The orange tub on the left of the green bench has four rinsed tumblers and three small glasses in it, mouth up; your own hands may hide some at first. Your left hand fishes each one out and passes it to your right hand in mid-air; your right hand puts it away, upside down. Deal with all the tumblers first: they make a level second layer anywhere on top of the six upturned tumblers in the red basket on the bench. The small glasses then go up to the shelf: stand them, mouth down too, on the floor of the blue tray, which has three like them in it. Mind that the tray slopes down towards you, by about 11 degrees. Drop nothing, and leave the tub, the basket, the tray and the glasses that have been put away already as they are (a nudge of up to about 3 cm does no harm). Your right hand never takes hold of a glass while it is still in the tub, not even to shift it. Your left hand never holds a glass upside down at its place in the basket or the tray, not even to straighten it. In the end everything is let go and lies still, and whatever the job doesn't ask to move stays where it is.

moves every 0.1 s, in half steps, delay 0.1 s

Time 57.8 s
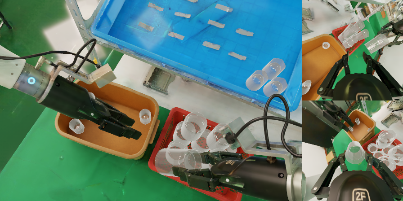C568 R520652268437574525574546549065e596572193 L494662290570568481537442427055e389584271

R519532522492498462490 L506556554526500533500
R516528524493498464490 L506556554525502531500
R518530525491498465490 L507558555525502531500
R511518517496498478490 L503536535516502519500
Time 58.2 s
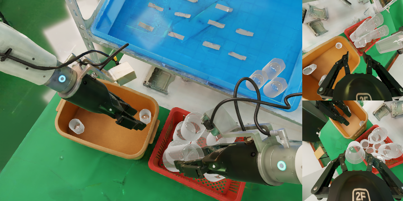C568 R523658272458589519583530547065e587561206 L496674301553585494548464420055e399577276

R510516515496500480490 L504536533515502518500
R518524519494500472490 L501550547518500525500
R511516517496498478490 L507540534516504519500
R510516515496500480490 L506538532515502516500
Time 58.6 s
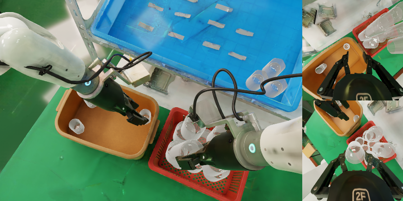C568 R525662275473595514587518546065e576555216 L497682307540592503551480416055e411573279

R515518516496502478490 L499548537514500518500
R510516515495498481490 L503546531514502518500
R510512513497500486490e465508531 L502536527511500513500
R508510510498500488490e475512525 L503530518507502508500e526518507
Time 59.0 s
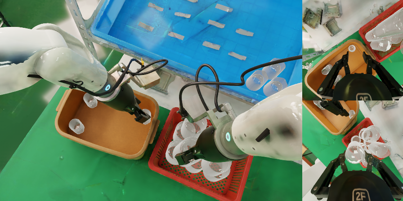C568 R527665277486598511589508546065e567553223 L497690313529595511553494415055e422572281

R505510507498500490490 L500528511504500505500e516524507
R505508509499500492490 L498524511504500505500
R507506506 L499520509
R507506506499500496490 L501518508
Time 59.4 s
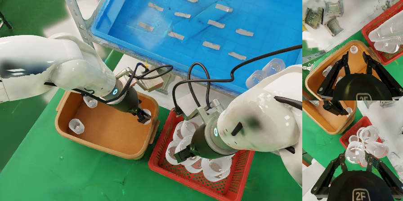C568 R527667278492599510589503546065e562554227 L498695315526596513552498415055e426575282

R507506506498500494490 L497518510503498503500
R504506505498500494490 L498516511
R506506504498500494490 L501516508
R506506504 L497512508
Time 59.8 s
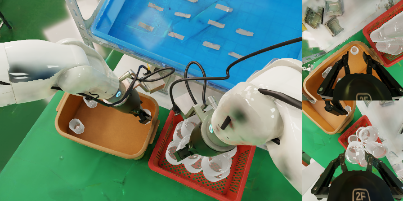C568 R528668279495600508589500546065e559554229 L498698315525596514552499415055e427576282

R503504503 L497506508
R503502503 L498502507
R503502503 L498502507
R503502503 L498504507
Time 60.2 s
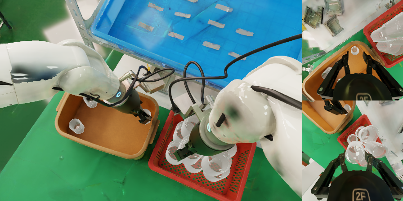C568 R528668279496600508589500546065e558554230 L498699316524596514552499415055e428577282

R503502503 L498504505
L500502504
L500502504
L500502504
L498502505
L498502505
L498502505
L498502505
L498502505
L500502504
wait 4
R500510500 L500506500502500499500
R500522500 L500510500503500497500
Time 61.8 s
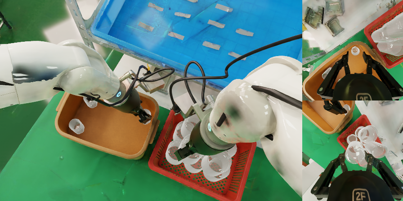C568 R529669280496600508589500546065e558555230 L498699316524596515553500415055e427577282

R500534496 L497526497504502494500
R502542495 L496540500504500494500
R503540497 L495544498
R503534497e515532505 L500538500
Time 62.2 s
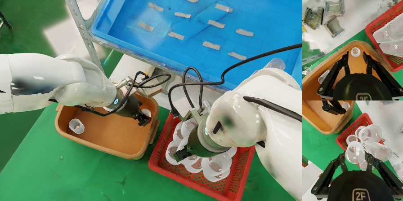C568 R528675280496600508589500546065e559558231 L498705316528595518552501415055e425580283

R501524497e514528503 L498530501
R500518496 L500526500
R501510497500500500522 L500520500e496524501
R499504498500500500522 L500516500e496522500
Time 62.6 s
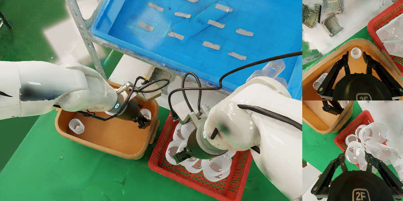C568 R529680279496600508589500546065e561563232 L498711316528594518552501415055e425584283

R501502497500500500519 L498508501500500500460
R501502497500500500506 L499502503500500500460
L499500503500500500460
L498500501500498500461
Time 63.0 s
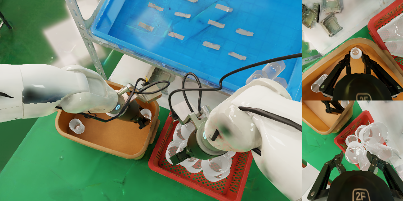C568 R529680280496600509589500546086e561563232 L498713316528594518552501415040e425587283

L500498500500498500461
L500498500500500500461
R501486497 L499484498
R501470497 L499468498
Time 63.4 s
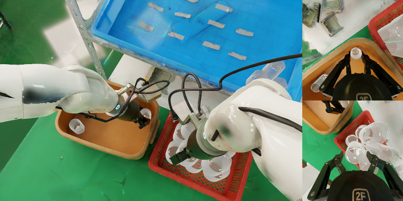C568 R529680279496600508589500546086e561562231 L498713316528594518553501415040e425586283

R498442501501502504500 L501436502
R498424501504504509500e521474477 L501414502
R499438503506506515500e543486466 L503412503
R500462500505508519500 L500422500499500496490
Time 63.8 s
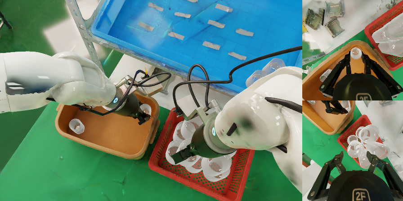C568 R529669279492599510590503544086e564559228 L498700316528594518552501415040e423579282

R499472498507508523500 L499426498e476470492
R498480501504506516500 L500448500
R497486499505506518484 L506450493496500489490
R493484498507508523484 L505438485492500479490
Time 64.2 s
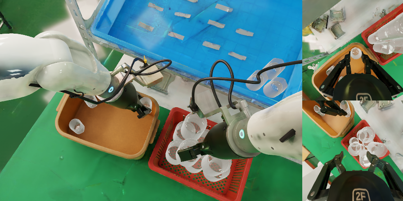C568 R529663280480597515591513540084e574560220 L499687316530594517552498415040e419573281

R499484498507510523488 L506432489491498478490
R496482500507510529500 L511442485489498472490
R495480498509510535500 L514446480486498465490
R499480498510514537500 L511454479487496460490
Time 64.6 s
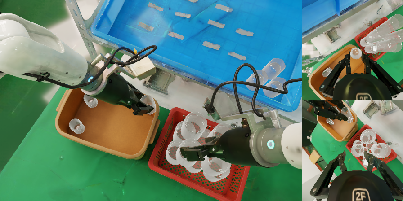C568 R529660279463590522589528536070e585565210 L501675312547588510550483415040e406575278

R496478500510514537500 L515460477487496460490
R497478499510514537500 L513466473487496462490
R497478499510514537500 L513466473485496461490
R498478501510514537500 L513466467487496460490
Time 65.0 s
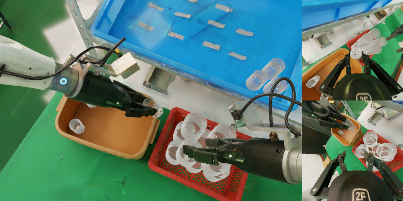C568 R528656279444576532582547531070e595577196 L504667307569572503543463417040e390586272

R499478503510514537500 L513466467487494460490
R501478502509514535500 L511464463489496461490
R501478502509514535500 L511462463487496462490
R501478502510514537500 L511464463487496460490
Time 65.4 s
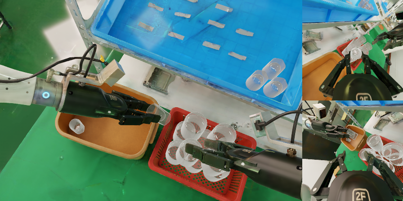C568 R528652279430557543571564529070e600588184 L508660299586550499531447421040e380598264

R500478500508516538500 L510464464487496460490
R501478502508516538500 L508466465485498461490
R503476501510514537500 L510464466485498461490
R503478501508514538500 L515464466485498461490
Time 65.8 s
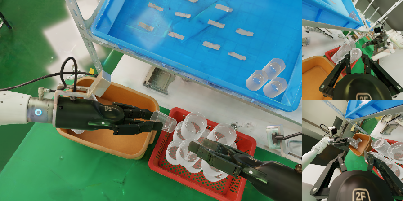C568 R528647279423534554555578529070e600599175 L510653292597525498515435426040e377610257

R500476500508512538500 L515464466487500460490
R500476500510512537500 L513464473487500460490
R496474501511512539500 L515464473484500459490
R498474501508512538500 L515464473487500460490
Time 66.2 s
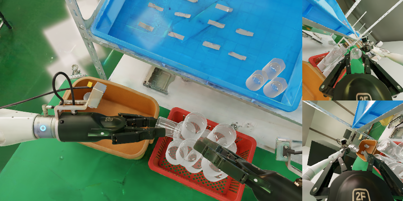C568 R529643279423510563536588531070e597610171 L512647287600497498496427432040e382624254

R498474501509512535500 L514464471487500462490
R498480501508508525500 L510468481491500471490
R498488501505506518500 L506476487495500481490
R501486502504504511500 L502482495498500488490
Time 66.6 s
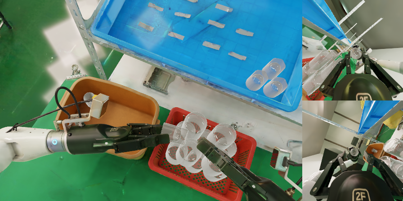C568 R529640279427491568520592534070e593620169 L514642282597476499480424438040e392637251

R498494501500502506500 L500488496500500494490
R501494502 L500490500
L498492501
L498492501
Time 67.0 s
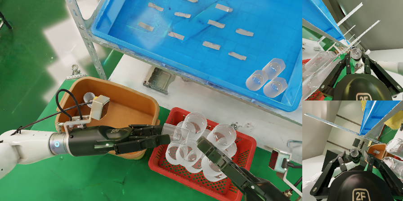C568 R529639279428488569517592534070e592622168 L514641281596473499478424439040e394639250

L498492501
L498492501
L498492501
L498492501
L500496500
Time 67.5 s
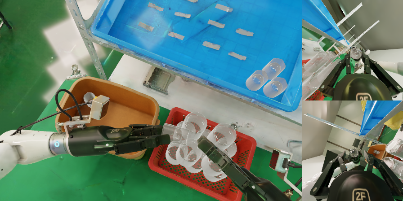C568 R529639279428488569517592534070e592621168 L514640281596472499477424439040e394639250

hold
hold
L499496503
L499496503
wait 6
R486498501
R472492505
R465494505
R471500507
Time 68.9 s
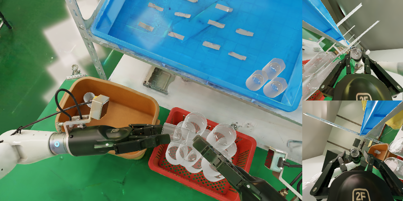C568 R525638279428488569517592534070e592621167 L514640281596472499477425438040e394639250

R475502508
R479500506
R481500505
R488500502
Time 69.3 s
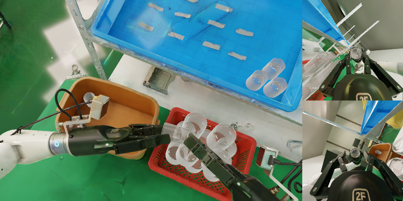C568 R521638281429488569517592534070e592622167 L514640281596472499477425438040e394639250

R488498502
R484500504
R482500505
R486500503
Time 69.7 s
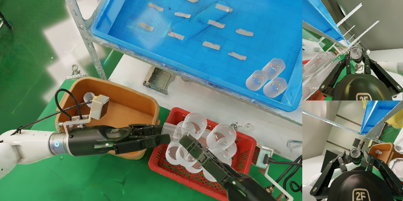C568 R519638281429488569517592534070e592622167 L514640281596472499477425438040e394639250

R492498501501498502460
R494498502501498502460
R496498501502500499460
R496500500502500499460
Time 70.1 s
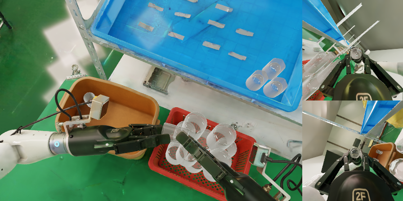C568 R518638282429487569517593534040e591623167 L514640281596472499477425438040e394639250

R495500498500500500461
R495500498500498500461
R495500498500498500461
R496500500 L500502500498500501521
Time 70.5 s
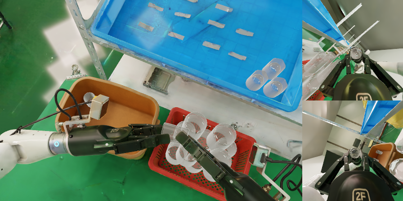C568 R518638282429487569517592534040e591623167 L514639281596472499477425438040e394639250

R496498500 L500502500498500501521
R496498500 L500500500500500500519
R496498500 L499502498500500500506
R496498500
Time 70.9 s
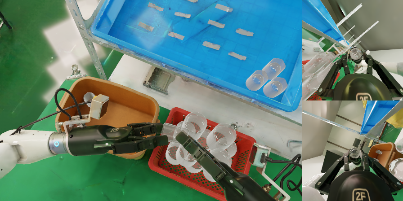C568 R518638282429488569517593534040e591623167 L514639282596472499477424439059e394639250

R496496500
R495496498
R495496498
R496498500
R496498500
R496498500
R496498500
R496498500
R496498500
R496498500
R496498500
R496498500
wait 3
R507498497 L485502506
R516498496 L468502510
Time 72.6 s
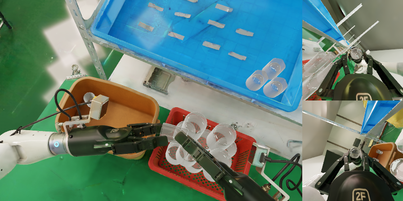C568 R518638282428487568517592534040e591623168 L514640281596472499477424439060e394639250

R527496498499502496490 L450508520507504508500
R533494502499502492490 L441514525515508518500
R534488510497502486490 L453514527521510526500
R533484517495502481490 L467514519522510530500
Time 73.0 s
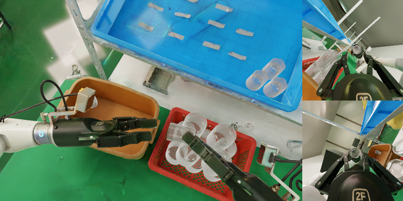C568 R522637282428491569520592533040e593619167 L505642285598480494481427434060e393634255

R531480524493502477490 L476512516523508532495
R530480527492502475490 L480514514524508534495
R530480527494502474490 L482512514524508534500
R530480527494502474490 L482512514522508534500
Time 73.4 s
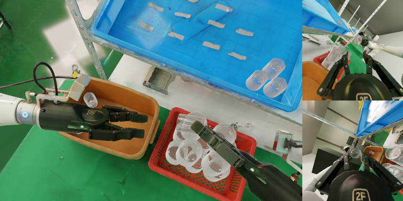C568 R527633287428505569534590528040e598607167 L500645287599504485491436424056e387620261

R528482528494502474490 L482512514522508534500
R528480528494502474490 L480514514523508532500
R530482527495502476490 L478514515523510532500
R531480529497502475490 L476518516523512532500
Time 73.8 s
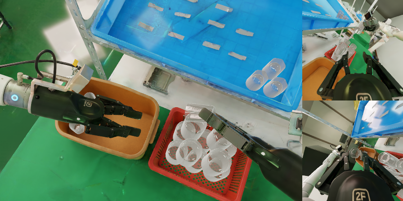C568 R532629292431521569549584523040e600597169 L497648289594529481500447415056e383606264

R530482527494502474490 L477516518524516529500
R529482530496502474490 L475522514522518530500
R526484528496502474490 L472524517522518528500
R527486526495504476490 L469526519523520525500
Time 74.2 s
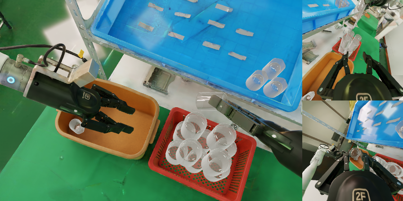C568 R538625298437536569563575519040e601587174 L491653293583552478500462408056e388596270

R528484528497504475490 L467530521523522525500
R525488527497504475490 L466530524524522523500
R525488525497504475490 L464534525524524523500
R525488525497504475490 L461536526524524523500e556452523
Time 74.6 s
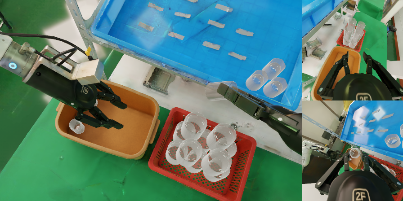C568 R543623303446548570576564514040e600578179 L484659297569569477490478403056e398588276

R523488525495504476490 L462534530523524521500
R525488527495506476490 L462534534522524519500
R525488527497506475490 L463534532522524519500
R523490525497504475490 L463534532522524519500
